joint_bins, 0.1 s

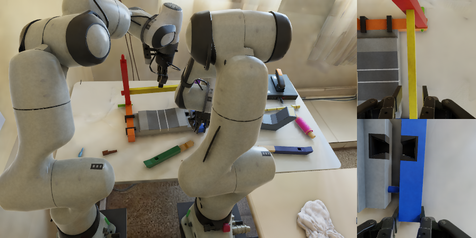R joints 6 14 -12 -152 12 164 -25, 413 -258 17, 0 1 -100, 14 -99 -1, 31. L joints 3 31 -38 -98 28 119 -138, 581 -80 171, 2 11 -99, 100 5 3, 36. Camera -317 -1 922, 66 -13 -74, -12 -99 7

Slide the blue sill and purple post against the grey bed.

128 128 128 128 128 128 128 1 128 128 128 128 128 128 128 106
